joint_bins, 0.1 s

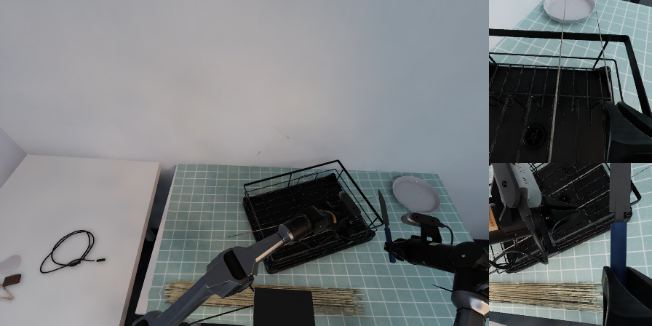R joints -31 64 -55 28 71 -33, 238 -342 232, 46 22 -86, -4 -96 -27, 15. L joints -54 147 -146 -10 44 16, 354 -272 136, 30 -70 -65, -92 -40 0, 2. Camera -50 53 925, 63 4 -77, 6 -100 0

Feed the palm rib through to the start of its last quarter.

138 129 127 124 126 134 0 128 117 145 126 121 130 0
